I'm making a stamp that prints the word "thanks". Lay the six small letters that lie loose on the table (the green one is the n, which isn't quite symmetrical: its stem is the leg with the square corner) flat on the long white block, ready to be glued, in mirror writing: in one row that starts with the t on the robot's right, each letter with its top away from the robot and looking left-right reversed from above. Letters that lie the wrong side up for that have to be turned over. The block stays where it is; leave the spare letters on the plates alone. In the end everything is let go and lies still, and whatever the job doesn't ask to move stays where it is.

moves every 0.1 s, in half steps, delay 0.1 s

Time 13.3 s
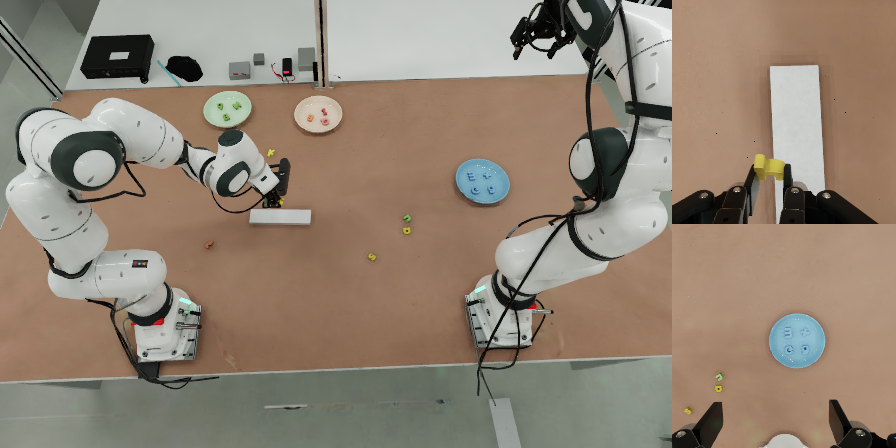C563 R631669459499600496600501504089e632626347 L452782417524597498491501400024e377636363

L538506558488542457490
L544502560484542457490
L546498560482540457490
L545496562482538459490
L542496560483536463490
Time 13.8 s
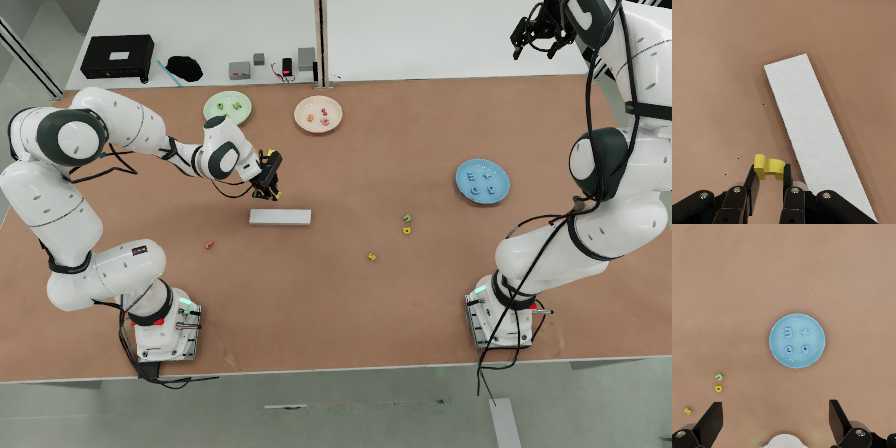C563 R631669459499600496600501504089e632626347 L450784424538591484463499407024e362644376

L538496558483534465490
L534498555485532469490
L532498553485530471490
L528500551487526473490
L524502549487524475490
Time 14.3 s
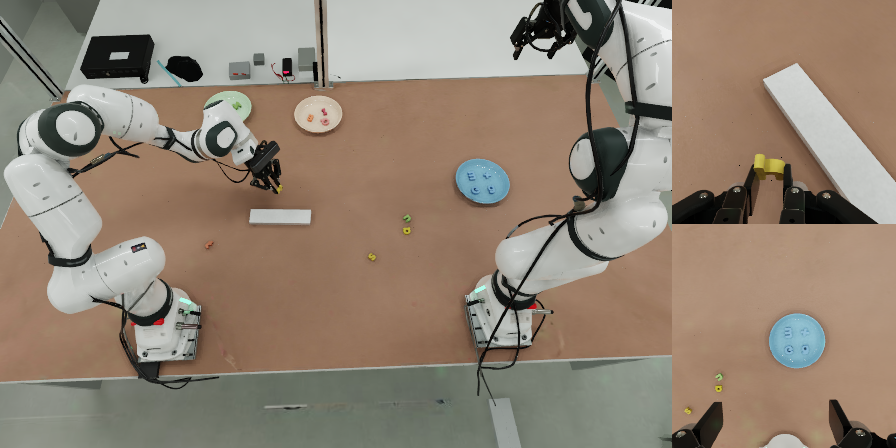C563 R631669459499600496600501504089e632626347 L452783431545582466443498418024e352656386

L518506547487520479490
L514508545489518482490
L514522543489516484490
L514536541491516486490
L517546537492512490490
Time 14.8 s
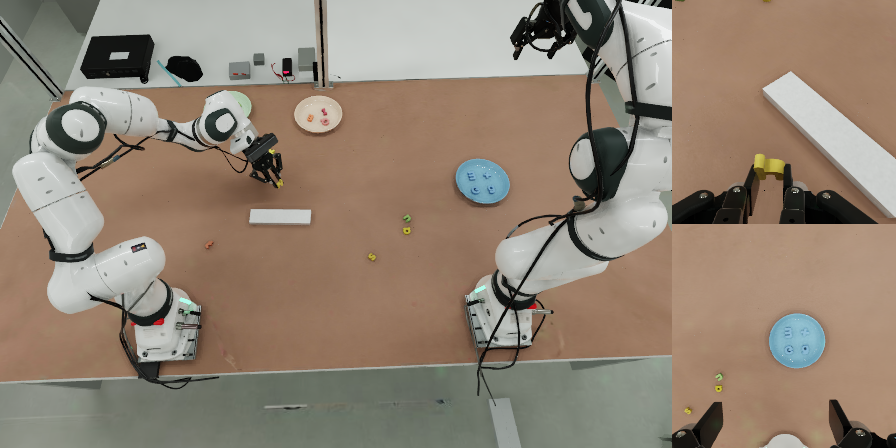C563 R631669459499600496600501504089e632626347 L452781435548575455432499427024e349665392

L517550533492510492490
L517548529494508492490
L515544525494506494490
L513540523496502496490
L511536520
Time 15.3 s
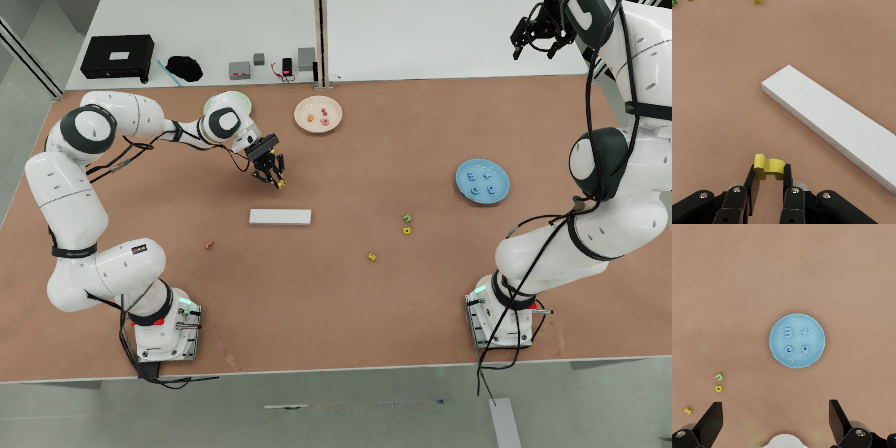C563 R631669459499600496600501504089e632626347 L452786437548572449427500431024e350673397

L509534518
L507532518
L507528518
L509526516
L507528514
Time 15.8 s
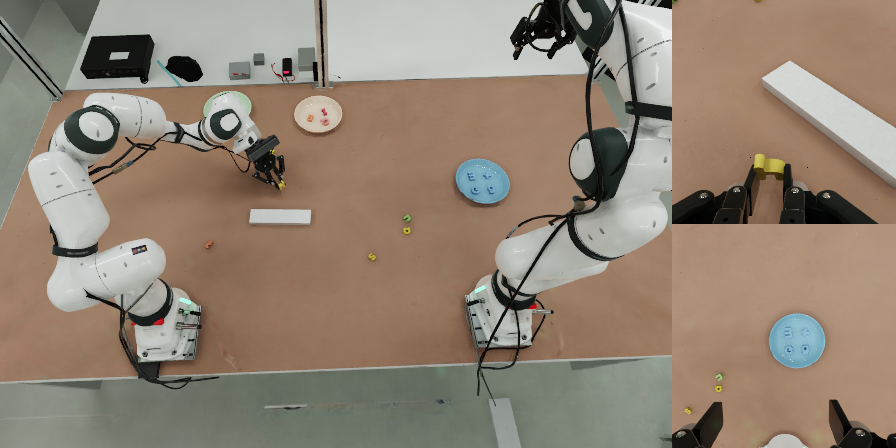C563 R631669459499600496600501504089e632626347 L453788438548571449427499431024e350675398

L508532512
L506534510
L506534506
L506528508
L508524508
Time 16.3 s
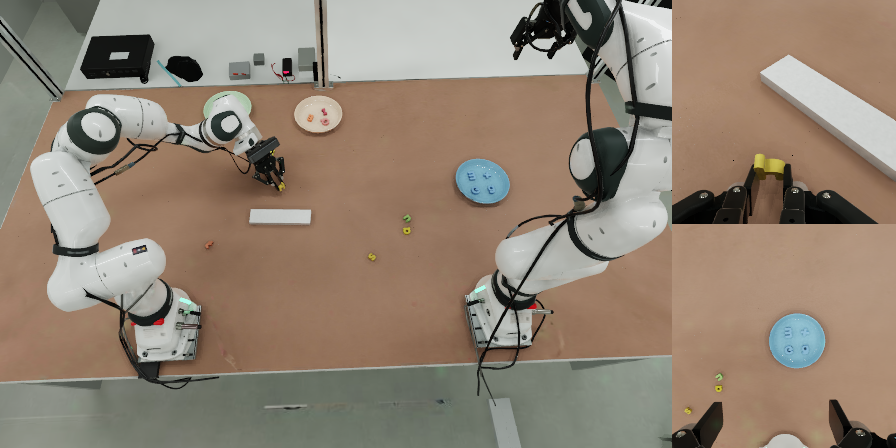C563 R631669459499600496600501504089e632626347 L452791437548571448427499432024e350677399

L508518510
L508516512
L508516512
L508516512
L510516510
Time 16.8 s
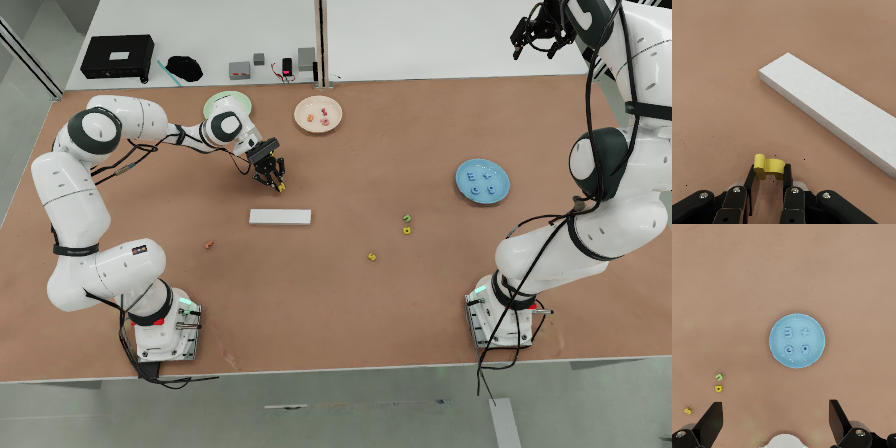C563 R631669459499600496600501504089e632626347 L452792438548571448427499432024e350678399

L508512506
L506508504
L504502502
hold
L498496500
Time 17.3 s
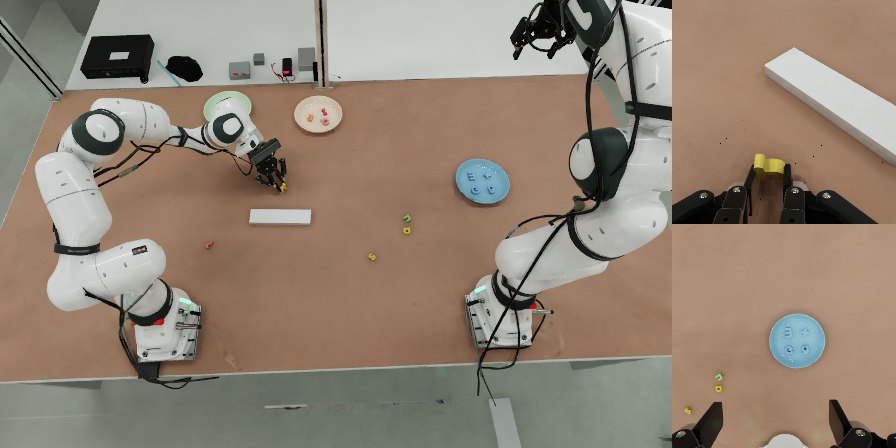C563 R631669459499600496600501504089e632626347 L453794439549570448427500431024e350681400

L498496500
L498496498
L498496498
L498496498
L498496498
L498496498
L496496498
L496496498500502500540
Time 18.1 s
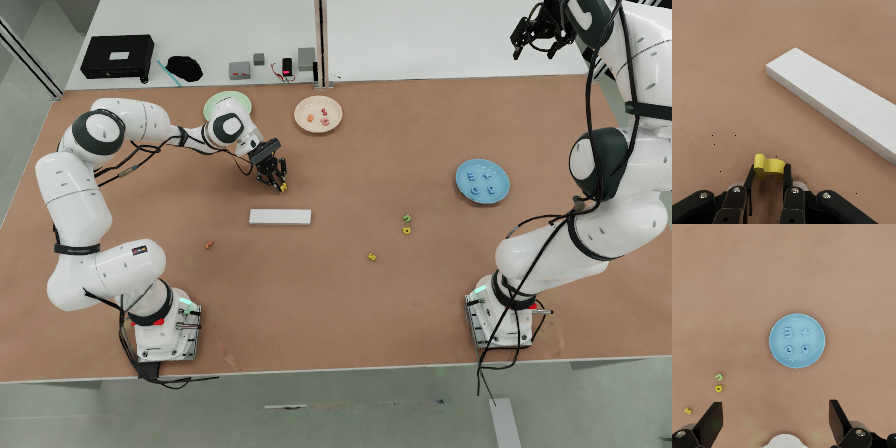C563 R631669459499600496600501504089e632626347 L454794439549570448428500431024e350681400

L496496498500502500540
L496496498500502500540
L496496498500502500540
L496488498508502506540
L496482498513502513527
